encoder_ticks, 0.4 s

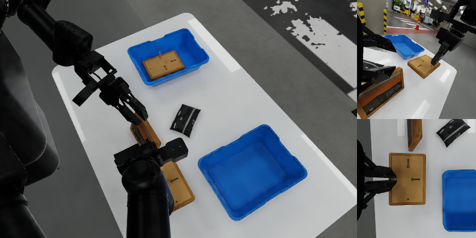R joints -61 -77 96 -136 -135 18 -68, 239 -233 146, 9 -1 -100, -4 -100 1, 7. L joints -32 60 -78 -132 -28 17 -21, 299 -35 205, 31 -76 -57, -58 32 -75, 37. Camera 203 -455 934, 24 43 -87, 87 -50 -1
1356,1171,3141,500,510,2258,1271,7,1683,2731,1159,543,1734,2239,1812,37

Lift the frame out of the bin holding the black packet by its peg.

1468,1211,3202,460,603,2019,1270,0,1774,2746,1260,520,1991,2282,1787,35
